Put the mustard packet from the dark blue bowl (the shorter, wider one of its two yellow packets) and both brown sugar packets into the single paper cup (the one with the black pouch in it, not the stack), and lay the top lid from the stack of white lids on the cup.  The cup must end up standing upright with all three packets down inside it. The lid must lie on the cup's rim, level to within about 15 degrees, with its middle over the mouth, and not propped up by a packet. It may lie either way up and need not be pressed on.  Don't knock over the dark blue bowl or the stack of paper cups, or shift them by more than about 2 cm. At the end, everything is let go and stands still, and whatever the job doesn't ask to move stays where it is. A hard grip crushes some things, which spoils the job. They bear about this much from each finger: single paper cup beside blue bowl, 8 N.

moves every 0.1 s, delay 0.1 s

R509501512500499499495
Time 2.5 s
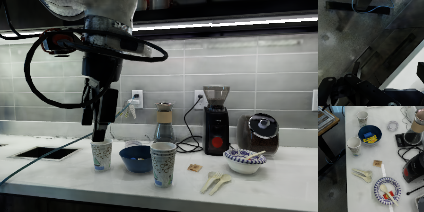C505 R466525341479598506446483582088e374434289

R518503524500497498495
R527504535500496498500
R525503533500496499500
R528503537500496499495
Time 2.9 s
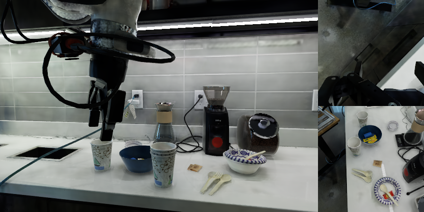C505 R471526346481598505443485581083e378433292

R530503539500496499495
R533503543500496498500
R527502536500497499500
R528503538500497499494
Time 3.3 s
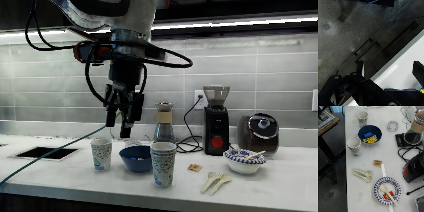C505 R479527356483598504439487578078e388431297

R530503539501497499494
R532503543501496498500
R527503537501497499500
R527504538501496499495
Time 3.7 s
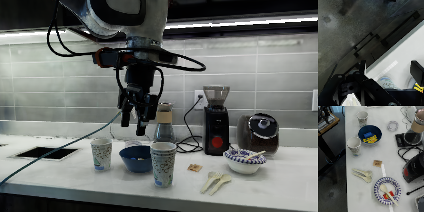C505 R486528365485599503436488576072e397430304

R529505539501496498495
R532505543501495498500
R527504536501496498500
R528506537501495498494
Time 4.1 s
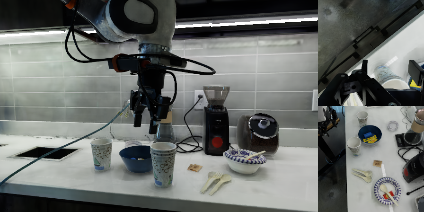C505 R494530374487599502433490574067e405431310

R530507538501495498494
R532507542501494497495
R527506535500495498500
R528508536500494498494
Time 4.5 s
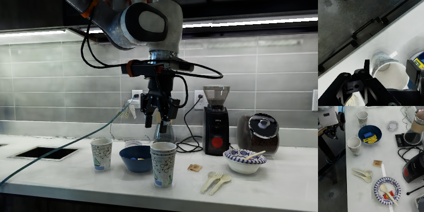C505 R501532384489599502430491571061e413433317

R531510536500494497494
R534511539500493496500
R529510532499494497500
R529512533499495497500
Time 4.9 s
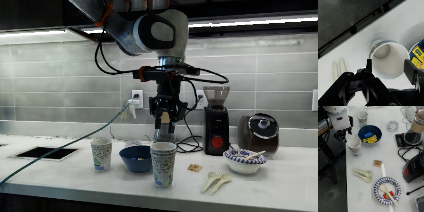C505 R508535393491600502426492567054e420436323

R531514535499495497500
R534516538500495497500
R529514532500496498500
R529517532499496498500
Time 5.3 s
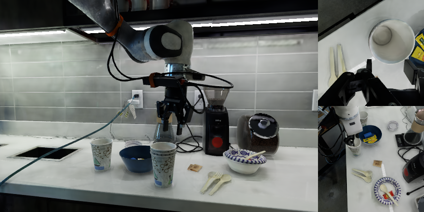C505 R515539402493600502424493565054e428441330

R529520532499495497500
R531523535499494497500
R526519530499495497500
R526523530500495497500
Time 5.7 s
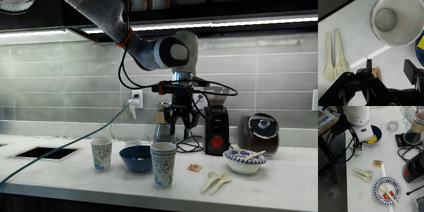C505 R522545410494600501422495562054e434448337

R527526530500495496500
R528529532500494496500
R524524527500495497500
R523528527500495497500
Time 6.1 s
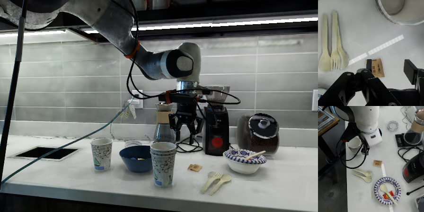C505 R528553417496600501420497559054e440455342

R524530526500495496500
R523531525500495496500
R520528523500495497500
R516526518500496497500
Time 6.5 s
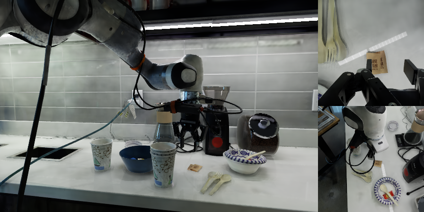C505 R532562423498600500418498557054e445463347

R513522513500497498500
R510519509500498498500
R508516507
R506513506
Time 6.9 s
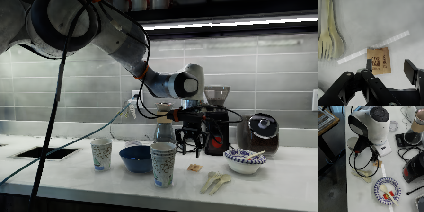C505 R534568425499600500417499556054e447468350

R506511505
R505509505
R505509505
R505509505
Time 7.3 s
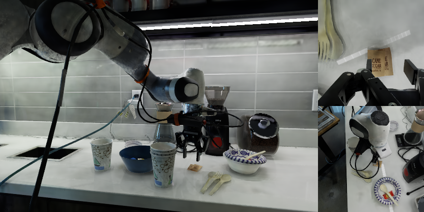C505 R535571426499600500417499556054e448470351

R504508504
R504505504
R504503504
R504501504
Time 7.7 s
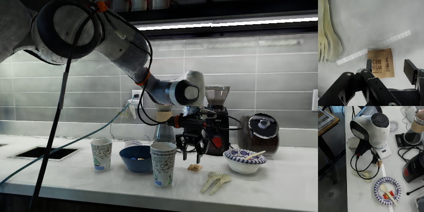C505 R535573426499600500417499556054e449471351

R504500504
R503500503
R503501503
R502501502
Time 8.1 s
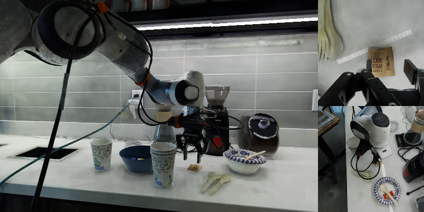C505 R536573427500600500417500555054e449472351

hold
hold
hold
hold
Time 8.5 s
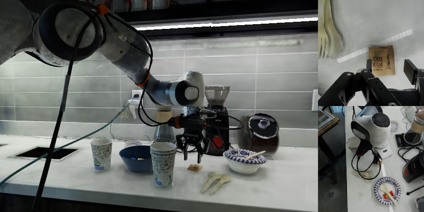C505 R536573427500600500416500555054e449472351

hold
R501502499
R502505498
R503506497
R505507496
R506507496
R506506496
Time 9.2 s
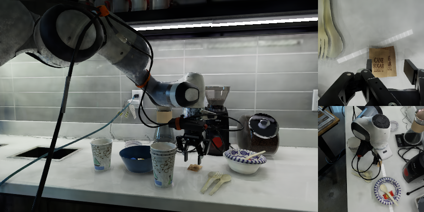C505 R537575427500600500416500555054e449473352

R506507496
R506507496
R506506497
R505507497
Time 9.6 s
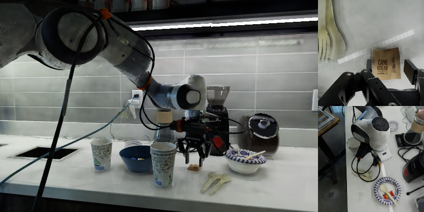C505 R538577426500600500416500555054e450474352

R505508498
R504508498
R503508498
R503509498
